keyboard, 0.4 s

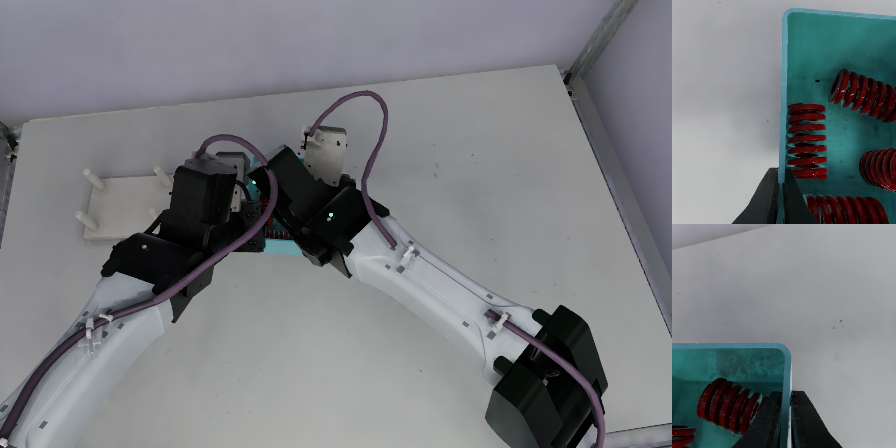R -28 629 349, -1 69 73, 99 10 -7, 4. L -137 628 294, 13 78 62, 99 -11 -7, 3. Camera 761, 0 92 40, 100 0 0

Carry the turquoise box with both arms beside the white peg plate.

R> a30 f16 w11 q6 x4 L> a23 f16 w1 q5 x3
